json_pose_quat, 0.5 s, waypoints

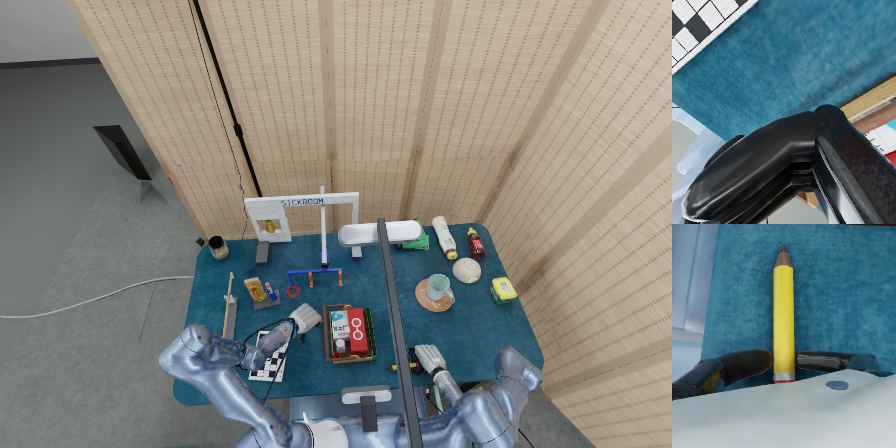R 240 -191 8, -4 57 -82, 100 7 0, 17, tips -5 98 112, -22 110 141, -25 79 89, -39 79 74, -58 82 68. L 343 170 116, -26 -14 -96, 75 -65 -11, 63, tips 6 84 133, 23 137 146, 24 77 86, 39 75 74, 56 75 66. Camera -57 62 1249, 62 -1 -79, -5 -100 -3
{"right": {"position": [0.240, -0.191, 0.008], "rotation": [0.220, -0.649, -0.699, -0.204], "gripper": 0.017, "thumb": [-0.005, 0.098, 0.112], "index": [-0.022, 0.110, 0.141], "middle": [-0.025, 0.079, 0.089], "ring": [-0.039, 0.079, 0.074], "little": [-0.058, 0.082, 0.068]}, "left": {"position": [0.343, 0.170, 0.116], "rotation": [0.010, 0.896, 0.418, -0.149], "gripper": 0.063, "thumb": [0.006, 0.084, 0.133], "index": [0.023, 0.137, 0.146], "middle": [0.024, 0.077, 0.086], "ring": [0.039, 0.075, 0.074], "little": [0.056, 0.075, 0.066]}}

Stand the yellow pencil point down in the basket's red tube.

{"right": {"position": [0.241, -0.192, 0.008], "rotation": [0.219, -0.648, -0.700, -0.205], "gripper": 0.000, "thumb": [-0.005, 0.098, 0.111], "index": [-0.022, 0.109, 0.141]}, "left": {"position": [0.356, 0.219, 0.096], "rotation": [0.006, 0.896, 0.419, -0.146], "gripper": 0.070, "thumb": [0.006, 0.084, 0.132], "index": [0.023, 0.136, 0.146]}}
